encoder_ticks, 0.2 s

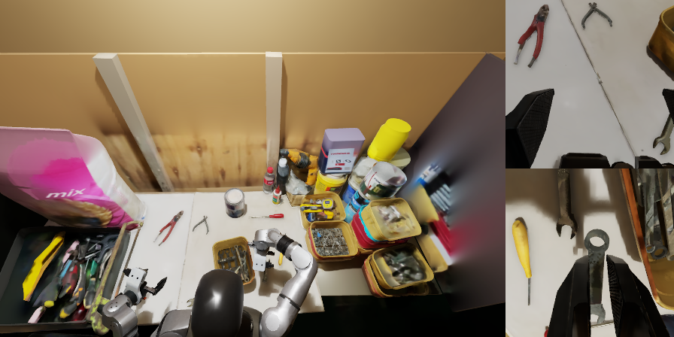R joints -102 -54 101 7 -2 -35 62, 272 -105 112, 0 1 -100, 11 99 1, 11. L joints 23 39 73 -46 -19 72 -79, 160 291 187, 76 -27 -59, -31 -95 4, 82. Camera -50 -61 1051, 66 0 -75, 3 -100 2
889,1435,3195,2127,2024,1644,2749,11,2306,2489,2882,1525,1836,2862,1146,82

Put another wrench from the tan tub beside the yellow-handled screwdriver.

911,1388,3208,2159,1995,1586,2721,0,2306,2489,2882,1525,1836,2862,1146,82
